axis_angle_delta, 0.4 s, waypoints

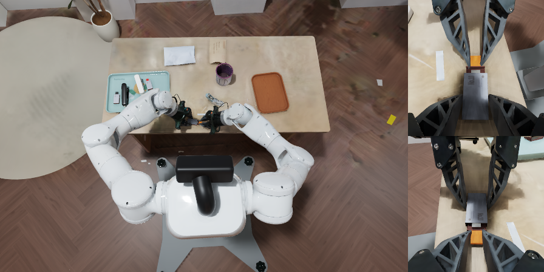R 402 13 12, 11 74 -67, 99 -14 1, 13. L 411 75 12, -7 -50 -86, -99 15 0, 30. Camera -39 -3 1189, 30 0 -95, -1 -100 -1

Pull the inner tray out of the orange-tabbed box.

right position: -0.5 -3.2 0.0; rotation: -0.35 0.89 -0.29 0.2; gripper: 1.0
left position: -0.1 0.2 -0.2; rotation: 0.81 0.57 0.08 0.4; gripper: 2.0
